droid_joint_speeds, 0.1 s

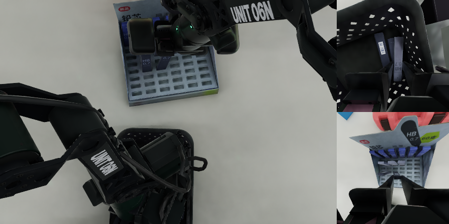R joints 28 137 84 -12 -2 25, 431 -36 119, 33 24 -91, 15 -97 -21, 17. L joints -59 139 53 -3 9 54, 138 26 24, -11 -12 -99, -92 39 6, 20. Camera -13 -13 838, 40 -2 -92, -2 -100 1

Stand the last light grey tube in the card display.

[0.14, 0.14, 0.29, -0.28, 0.29, 0.06, 1.00, 0.00, -0.01, -0.01, 0.01, 0.00, -0.05, 1.00]
